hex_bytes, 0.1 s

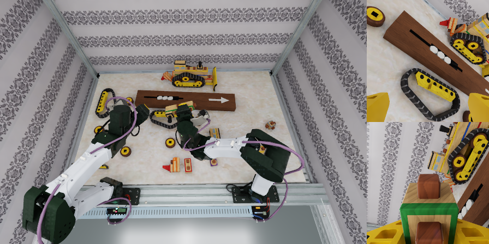R 1 653 444, -4 7 100, 31 95 -5, 31. L -214 672 428, 13 53 84, 78 -57 24, 73. Camera 848, -1 87 49, 100 1 0

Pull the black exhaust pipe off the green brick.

85082B7E6816822897FFF77384C7ED773800775362
